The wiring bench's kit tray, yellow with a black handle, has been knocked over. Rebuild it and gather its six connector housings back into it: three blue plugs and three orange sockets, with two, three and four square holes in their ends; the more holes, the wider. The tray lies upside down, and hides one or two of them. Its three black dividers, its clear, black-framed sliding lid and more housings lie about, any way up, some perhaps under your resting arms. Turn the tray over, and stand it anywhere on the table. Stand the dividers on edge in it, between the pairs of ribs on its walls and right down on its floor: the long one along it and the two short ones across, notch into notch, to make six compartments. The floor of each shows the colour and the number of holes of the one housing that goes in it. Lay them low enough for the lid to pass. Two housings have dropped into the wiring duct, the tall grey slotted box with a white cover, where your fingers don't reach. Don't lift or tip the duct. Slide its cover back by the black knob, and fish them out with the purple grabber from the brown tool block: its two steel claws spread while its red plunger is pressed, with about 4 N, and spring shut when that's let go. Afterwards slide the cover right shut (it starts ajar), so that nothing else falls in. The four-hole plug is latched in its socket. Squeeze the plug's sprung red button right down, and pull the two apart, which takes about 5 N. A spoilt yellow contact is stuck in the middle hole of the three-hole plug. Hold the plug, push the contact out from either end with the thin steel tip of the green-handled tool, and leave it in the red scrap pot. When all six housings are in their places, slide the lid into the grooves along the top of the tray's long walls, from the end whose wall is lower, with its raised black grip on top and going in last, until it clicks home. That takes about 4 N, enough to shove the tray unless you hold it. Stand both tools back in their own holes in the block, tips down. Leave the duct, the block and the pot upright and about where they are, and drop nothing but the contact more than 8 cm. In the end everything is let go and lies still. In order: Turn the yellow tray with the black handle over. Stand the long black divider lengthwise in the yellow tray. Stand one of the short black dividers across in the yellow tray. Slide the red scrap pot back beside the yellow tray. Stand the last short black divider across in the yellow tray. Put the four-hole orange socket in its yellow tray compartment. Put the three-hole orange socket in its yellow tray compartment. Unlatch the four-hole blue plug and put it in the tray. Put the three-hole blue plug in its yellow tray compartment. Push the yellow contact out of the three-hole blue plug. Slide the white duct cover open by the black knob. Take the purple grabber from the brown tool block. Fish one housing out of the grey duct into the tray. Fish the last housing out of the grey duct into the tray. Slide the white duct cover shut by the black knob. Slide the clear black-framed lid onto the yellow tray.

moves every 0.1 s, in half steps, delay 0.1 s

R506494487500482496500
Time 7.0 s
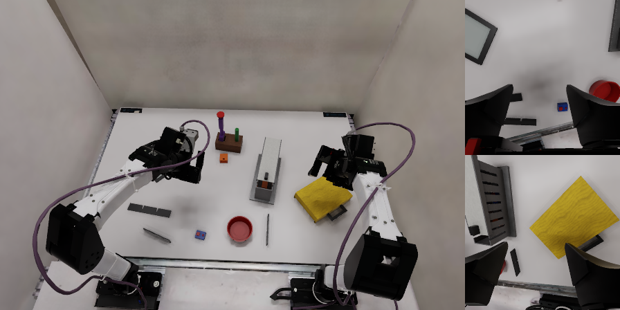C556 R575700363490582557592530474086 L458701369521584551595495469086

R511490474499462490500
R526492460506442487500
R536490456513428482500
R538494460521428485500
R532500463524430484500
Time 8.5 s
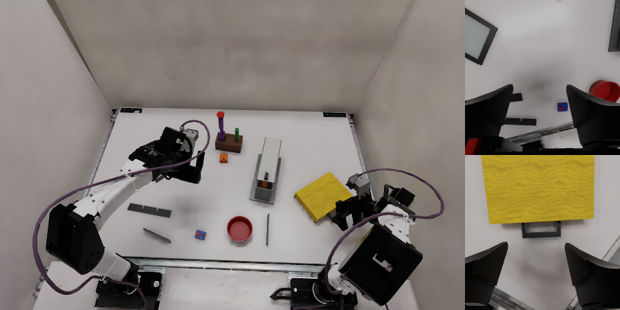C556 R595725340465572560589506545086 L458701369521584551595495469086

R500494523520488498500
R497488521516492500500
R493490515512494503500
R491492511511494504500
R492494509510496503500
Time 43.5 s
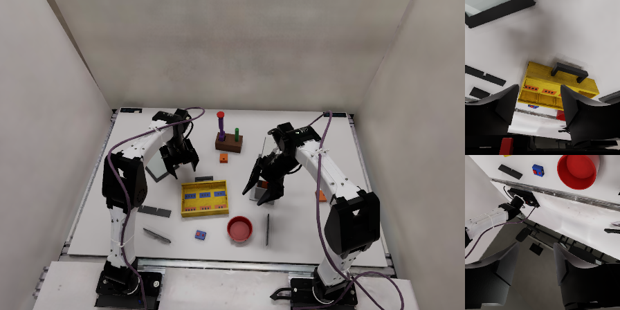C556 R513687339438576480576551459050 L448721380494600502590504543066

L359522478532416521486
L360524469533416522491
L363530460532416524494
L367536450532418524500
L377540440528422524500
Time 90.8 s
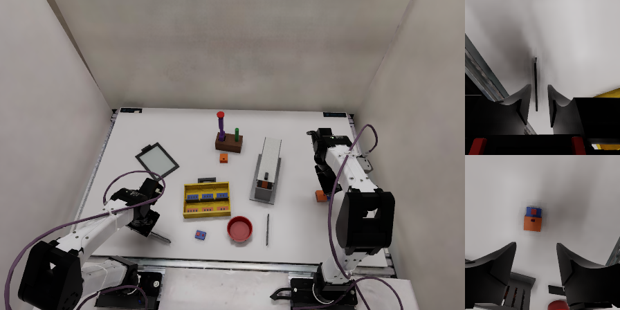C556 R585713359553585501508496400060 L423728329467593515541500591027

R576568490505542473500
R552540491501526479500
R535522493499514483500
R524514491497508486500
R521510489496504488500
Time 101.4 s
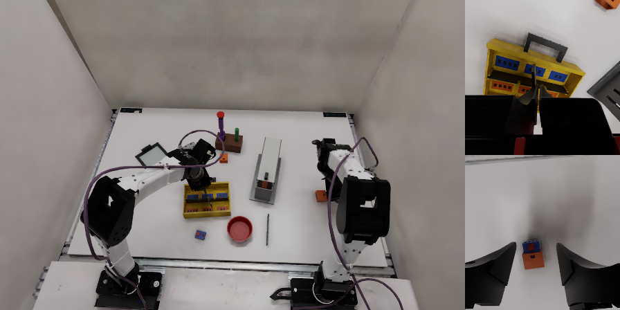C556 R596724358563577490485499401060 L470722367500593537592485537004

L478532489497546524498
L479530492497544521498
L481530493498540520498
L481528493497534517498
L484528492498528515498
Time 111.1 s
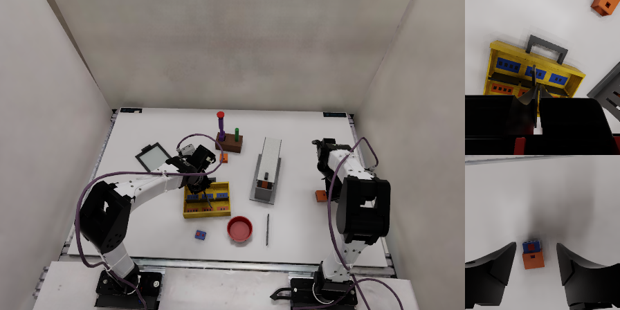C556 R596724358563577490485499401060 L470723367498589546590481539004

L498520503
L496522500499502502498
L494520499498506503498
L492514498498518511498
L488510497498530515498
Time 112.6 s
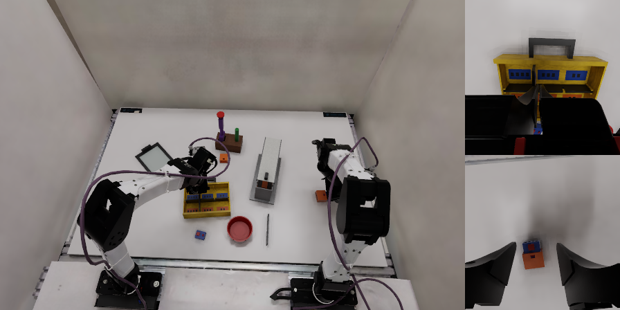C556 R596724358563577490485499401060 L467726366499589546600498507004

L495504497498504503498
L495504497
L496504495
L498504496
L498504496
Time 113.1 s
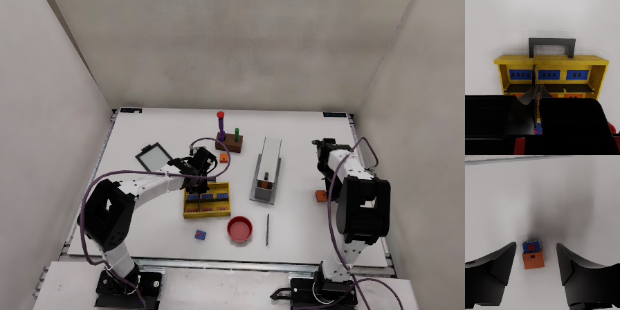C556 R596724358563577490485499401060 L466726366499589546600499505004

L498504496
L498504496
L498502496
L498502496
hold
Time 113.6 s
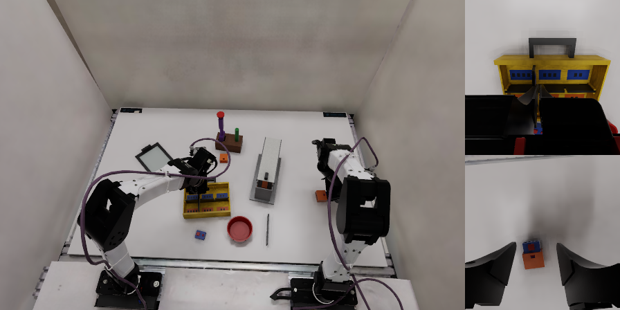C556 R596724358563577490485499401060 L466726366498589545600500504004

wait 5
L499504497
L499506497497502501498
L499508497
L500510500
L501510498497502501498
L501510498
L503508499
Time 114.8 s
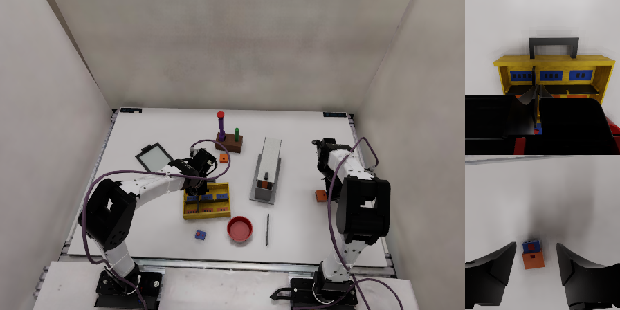C556 R596724358563577490485499401060 L466728365497590544600501504004

L503508499
L504508500
L503508499
L503508499
L503508499
L503508499
L503506499
L500506500
L500504500
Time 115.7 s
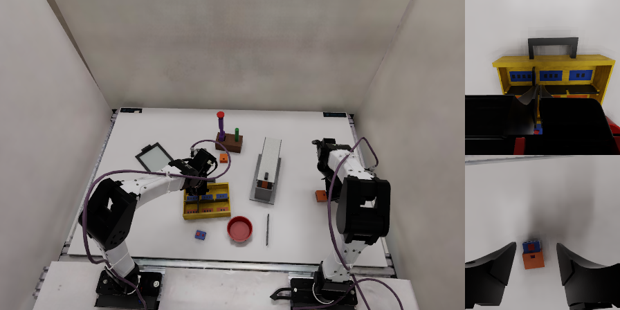C556 R596724358563577490485499401060 L466728365498590544600501503004

L500504500
L501504498
L492504498498498503498
L483504497498496508498
L477504496497494510498
L471504494497494512498
L465504493495492516498
L459504491496492519498
L454504491496490519498
L450502493497490521498
L451502492497490521498
L453502493497492521498
L462502493497494517498
L471500494497494512498
L478500494498496511498
L484500495498496508498
L486500496499496506498
L491500495500498504498
L496500495498498503498
L502498497499498502498
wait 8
L500500500503498499498
L502502504507496497498
L502506504509496496498
L503508502509496496497
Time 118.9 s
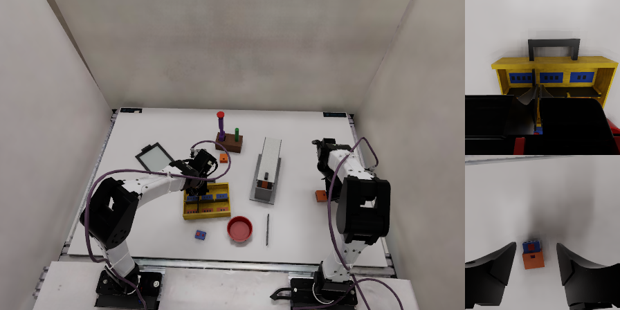C556 R596724358563577490485499401060 L466729366497590544600501503004

L503512502509496496498
L504516500505496499498
L504520500
L503524499
L503524499
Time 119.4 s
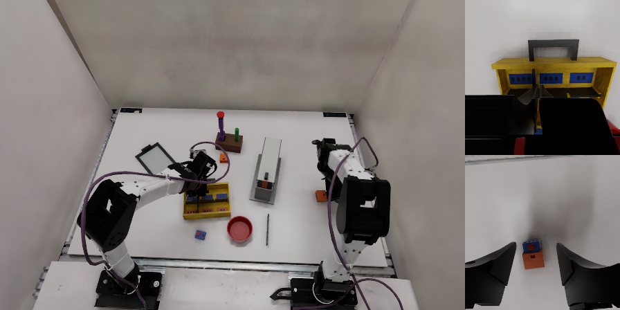C556 R596724358563577490485499401060 L466729366498588547600500503004

L503524499
L503522499
L503524499
L503524499
L503522499
L503522499
L503522499
L503506502500498500498
L501488505500500500498
L500478504
L500468504
L501458503501502498498
L501448503
L503436507
L507424509505504496498
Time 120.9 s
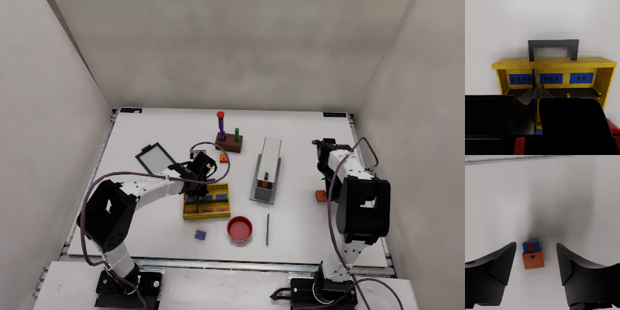C556 R596724358563577490485499401060 L465729365498588547600501503004

L509426512508502495498
L512430519512502491498
L514432523513500489498
L514434523515500490498
L514434523515500490498
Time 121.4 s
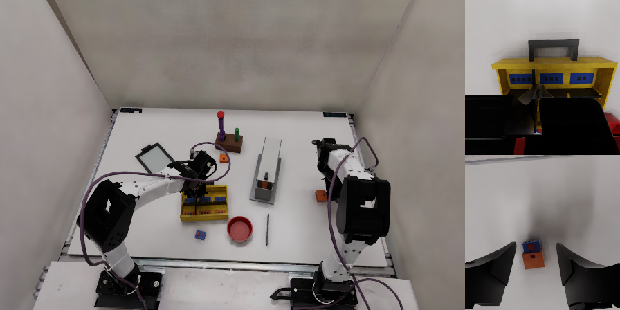C556 R596724358563577490485499401060 L464728363496590544600504502004

L516434524515500490498
L516438524515500490498
L513452522512500491498
L508476514508500495498
L500498504
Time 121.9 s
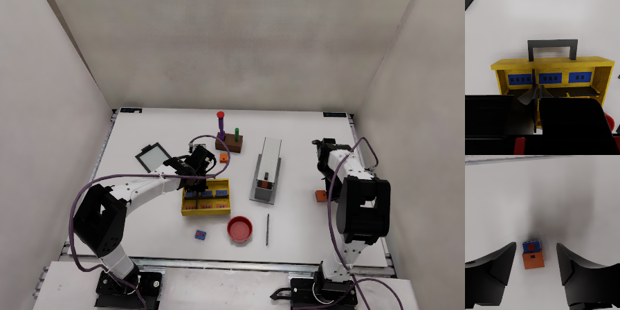C556 R596724358563577490485499401060 L466720366500587549600499501004

L497508501
L497508501
L497508501
L499508502
L499508502
L499508502
L499508502
L499508502
L497508501
L499506502
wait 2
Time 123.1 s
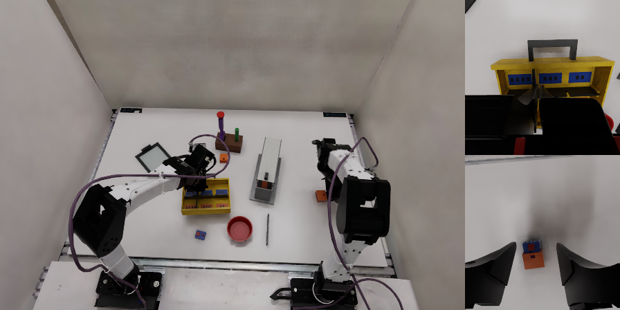C556 R596724358563577490485499401060 L466720366500587549600499501004

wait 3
L505498499502488492498
L509498496501474487498
L510496495502462478498
L512494491502452473498
L512494491501450471498
L512492488501448471498
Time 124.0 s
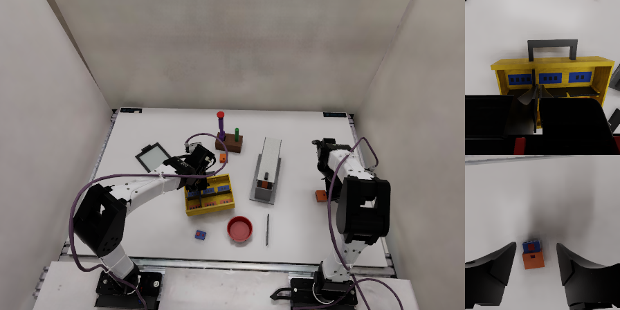C556 R596724358563577490485499401060 L467720367499587550598492516004

L509496489501456475498
L507498488502462478498
L503504488502474485498
L500508488502484489498
L500508488503492495498
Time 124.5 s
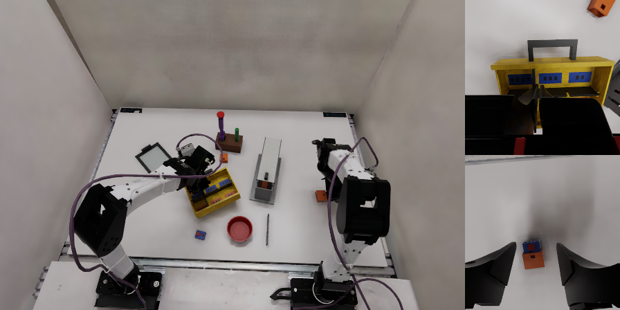C556 R596724358563577490485499401060 L468721366498587549591482536004

L502504492503494495498
L502500492502496497498
L504496493
L502496492
L502496492
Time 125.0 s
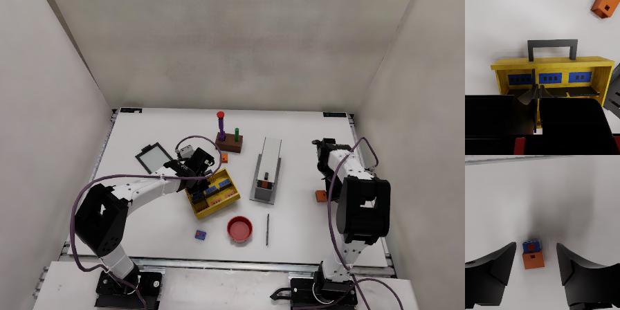C556 R596724358563577490485499401060 L468723366498587549591481538004

L502496492
L502498492
L502496492
L501494494
L501492498
L500492500
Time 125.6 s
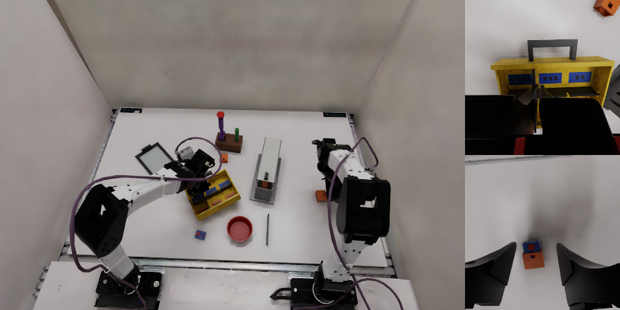C556 R596724358563577490485499401060 L468723365498587549590480539004

hold
hold
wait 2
L502506501500490500498
L502508501500478500498
L506512501500468500498
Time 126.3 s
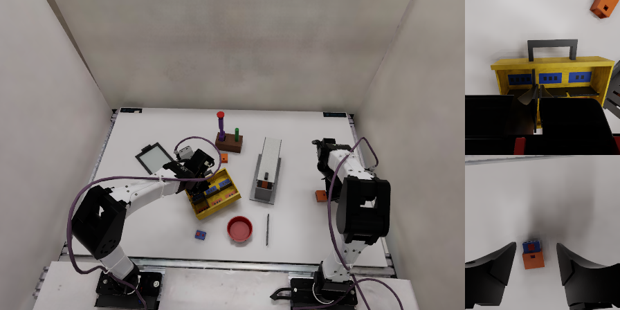C556 R596724358563577490485499401060 L469722365498586550589479540004

L509516501497464501498
L511518502495462501498
L512516507495462501498
L513510510497462501498
L513508510498462503498
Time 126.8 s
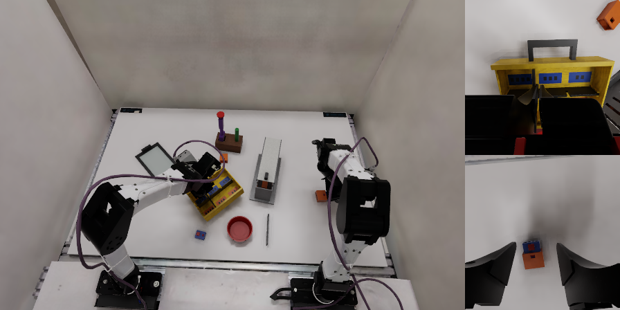C556 R596724358563577490485499401060 L471724365489587549579478557004

L510510506497470505498
L509512505495476509498
L497510501492500516498
L489508498490520524498
L484506495488534528498
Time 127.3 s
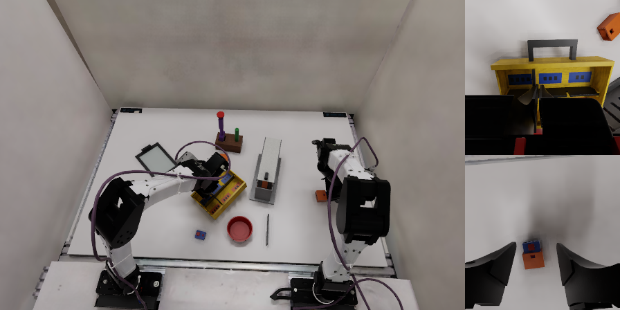C556 R596724358563577490485499401060 L473725365483587547572479566004

L485506493486542531498
L487504494487540529498
L486504496488538528498
L488504497489532526498
L489504498490528524498
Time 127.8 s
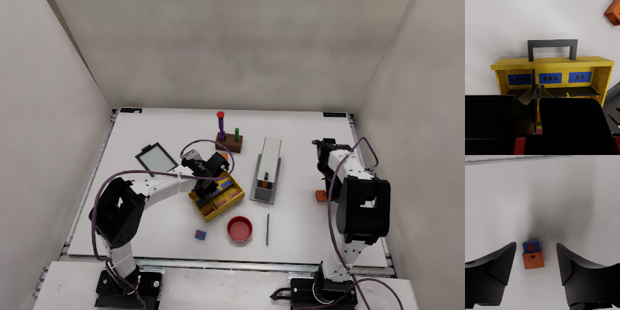C556 R596724358563577490485499401060 L472726364482587546585490552004

L491504499491520518498
L495504501493514515498
L495504501494510513498
L496504502496508511498
L496504502496506511498
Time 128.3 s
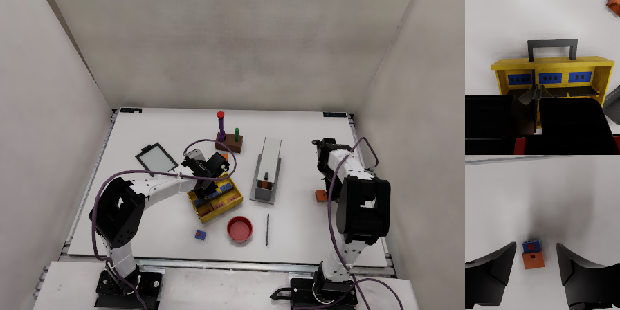C556 R596724358563577490485499401060 L471726364482587546589495545004

L497504501495504509498
L498502499497502505498
L497502498
hold
hold
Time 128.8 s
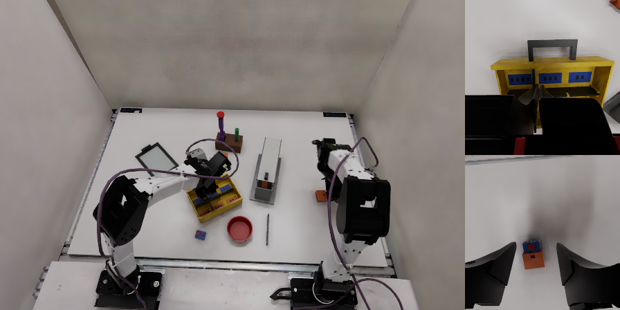C556 R596724358563577490485499401060 L470726364479587545590499543004

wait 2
L500500500501496498498
L500500500502492497498
L500500500502492497498
L500500500501494498498
L500502500
L498506499
L498508499498496499498
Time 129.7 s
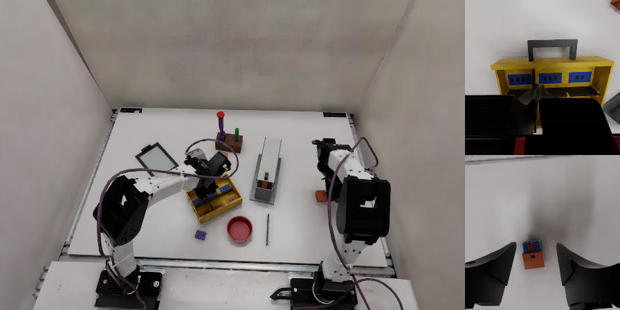C556 R596724358563577490485499401060 L470726364479587545590499544004

L499512497
L499516497496498502498
L498516496
L499514497
L498508499
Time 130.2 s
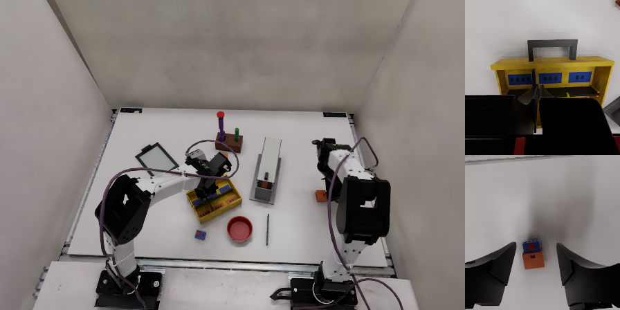C556 R596724358563577490485499401060 L470728364478587544589500545004

L498504499
L498504499
L499504497
L498504499
L498504499
L498504499
L499504497
L498504499
L498504499
L498504499
L499504497
L498504499
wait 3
L500506500502496501498
L502510501502494501498
L503514502502494501498
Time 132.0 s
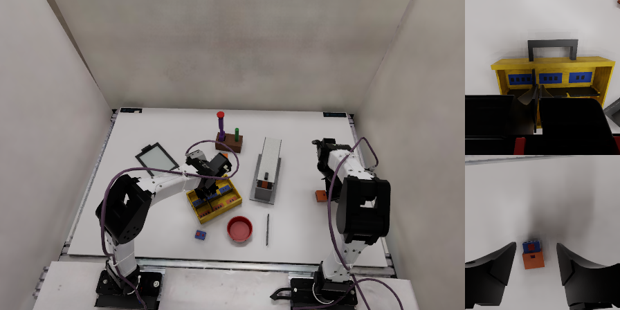C556 R596724358563577490485499401060 L470728364477587543589500546004

L503514502
L503516502
L504520500
L504518500
L503518502
L504518500
L504518500
L504518500
L504518500
L504518500
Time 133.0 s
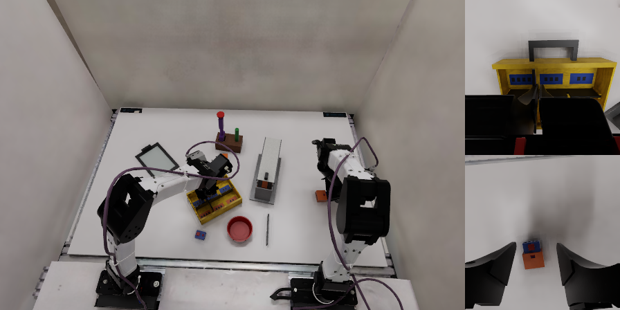C556 R596724358563577490485499401060 L470729364476587543588501547003

L504518500
L502502504
L501484505501500498498
L501474505
L500466504
L498456503
L498446503
L501436505
L503430507503502495498
L501436505503502495498
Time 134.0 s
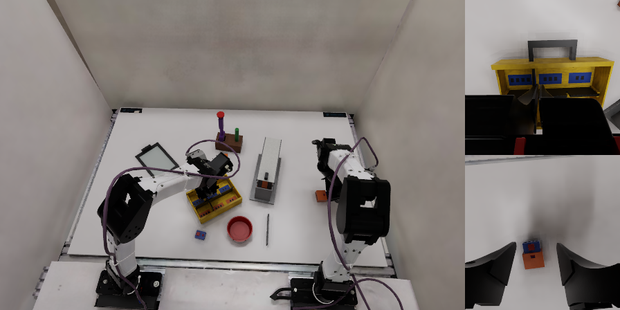C556 R596724358563577490485499401060 L470727364475587543588502547004

L501444505503502495498
L502448504506504494498
L504450505506504494498
L506450506506504494498
L504450505506504494498
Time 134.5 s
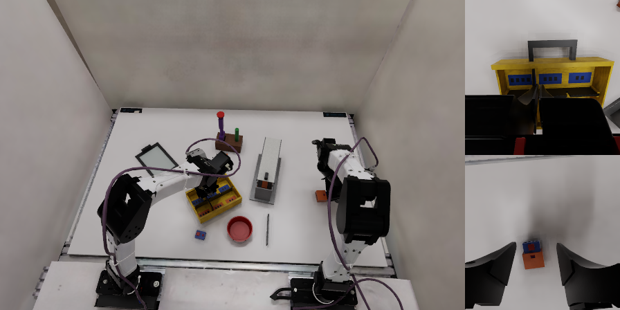C556 R596724358563577490485499401060 L470726364475587542588503547004

L505454508506502494498
L504466505503502495498
L501486503
L498504499
L498512496
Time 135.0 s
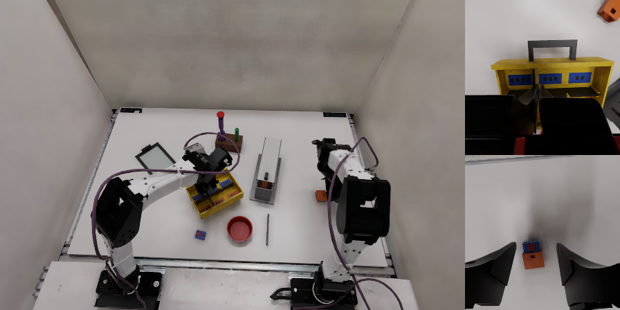C556 R596724358563577490485499401060 L471719365478586546589498546004

L498510499
L500510500
L500510500
L500510500
L500508500
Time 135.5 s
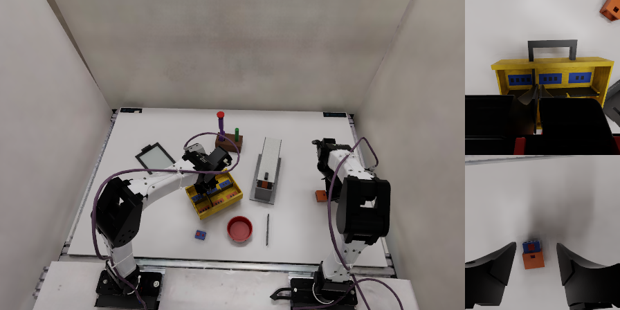C556 R596724358563577490485499401060 L471719364478586545589499546004

L500508500
L500508500
L500508500
L500508500
L500504500
hold
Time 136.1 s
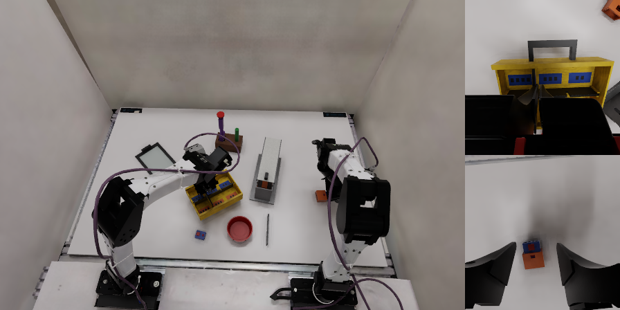C556 R596724358563577490485499401060 L470720364477587544589500546004

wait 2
L504500500506488494498
L510498499508478486498
L512496500511464481498
L513496498516454477498
L513494498517450475498
L511492497517450475498
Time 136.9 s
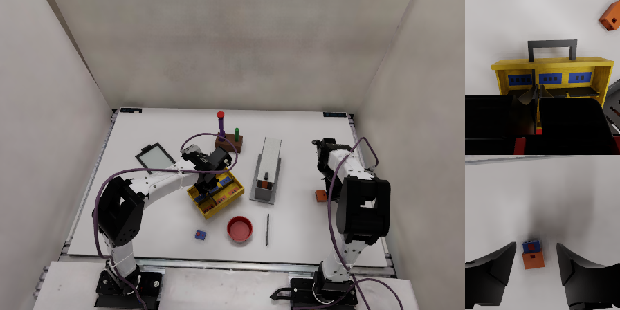C556 R596724358563577490485499401060 L472720365477587544581492558004

L507496497514458480498
L506502494514466485498
L501508491510478492498
L499512490508486495498
L497512493507494500498
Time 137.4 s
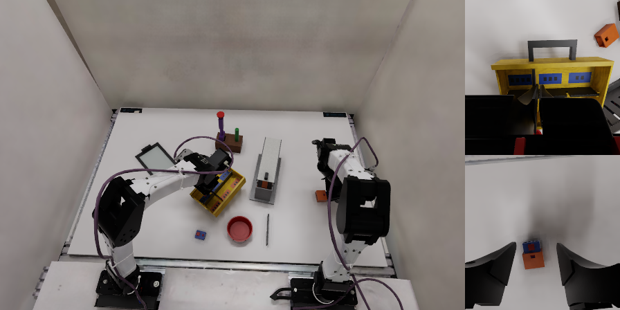C556 R596724358563577490485499401060 L473721365476587544566481573004

L500508496507496500498
L499504497507498500498
L499500497507498500498
L500498496506498501498
L499496495
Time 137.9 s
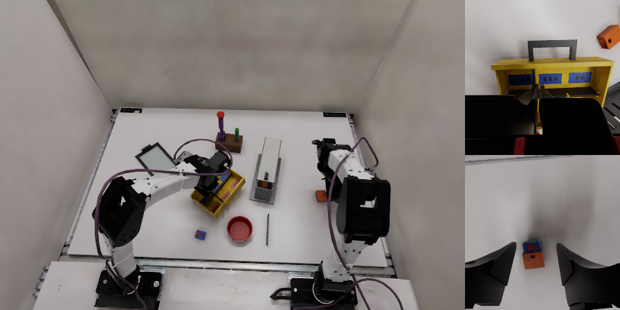C556 R596724358563577490485499401060 L473723365477587544565480574004

L500496496
L498496496
L497496498
L496494502
L498490503
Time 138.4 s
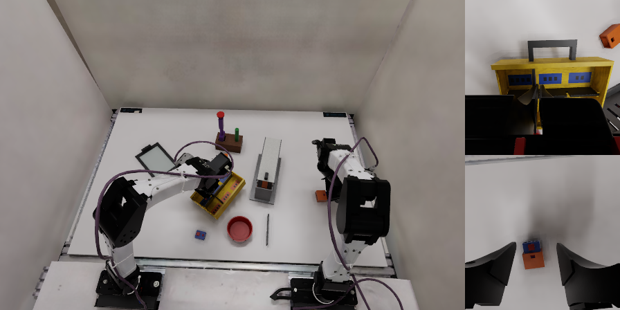C556 R596724358563577490485499401060 L473723364475586544565481574004

L501490503
L502492501
L502494501
hold
hold
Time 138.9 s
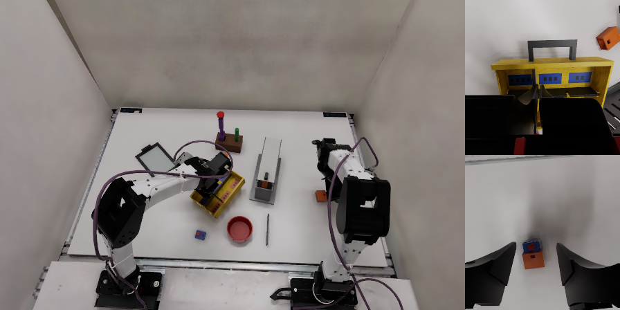C556 R596724358563577490485499401060 L473722365475585546564479574004

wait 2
R484498507507486497500 L497500505499514502498
R466496514512474496500 L494500510499528506498
R434492512519452492490 L488500512498538508498
R411482516527436490491 L487500511497546510498
R397478515532428486486 L483500513495546509498
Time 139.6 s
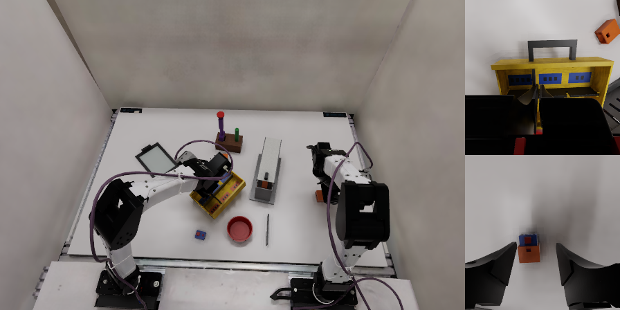C556 R590725357564577500498502400055 L472722365478585549572480567004

R395476516534426486492 L485502514495548509498
R395478519534426486487 L488504512493548508498
R392480517534424486492 L491504511493550508498
R391476518534424486487 L492504509493550508498
R387474516536424487492 L491504511493552508498
